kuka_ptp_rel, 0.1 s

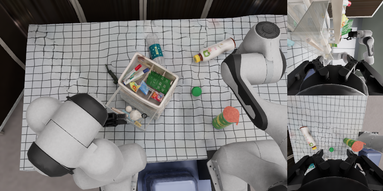R joints 1 -39 0 -154 -1 112 45, 321 -245 297, -5 -1 -100, -100 -3 5, 85. L joints 15 2 34 -165 -43 82 36, 191 199 206, 4 -100 -4, 2 -4 100, 85. Camera -61 141 1352, 29 -2 -96, -6 -100 0

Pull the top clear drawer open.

L: PTP_REL {A1 -0.21, A2 1.99, A3 -0.42, A4 0.49, A5 -0.74, A6 0.24, A7 1.52}
